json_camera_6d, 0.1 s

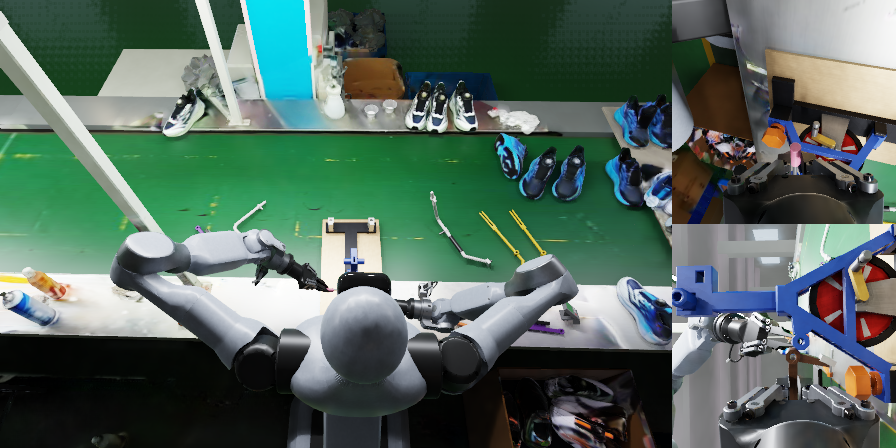R 63 254 1238, -99 -11 10, 2 55 84, 10. L -30 220 1267, 71 51 48, -2 -67 75, 11. Camera 1330, -1 -54 -84
{"right": {"position": [0.063, 0.254, 1.238], "rotation": [0.146, -0.830, 0.539, 0.021, 0.547, 0.837], "gripper": 0.010}, "left": {"position": [-0.030, 0.220, 1.267], "rotation": [-0.700, 0.542, 0.466, -0.019, -0.666, 0.746], "gripper": 0.011}}

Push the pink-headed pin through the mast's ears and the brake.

{"right": {"position": [0.062, 0.255, 1.240], "rotation": [0.142, -0.829, 0.541, 0.018, 0.548, 0.836], "gripper": 0.000}, "left": {"position": [-0.030, 0.220, 1.267], "rotation": [-0.700, 0.542, 0.465, -0.019, -0.666, 0.746], "gripper": 0.000}}
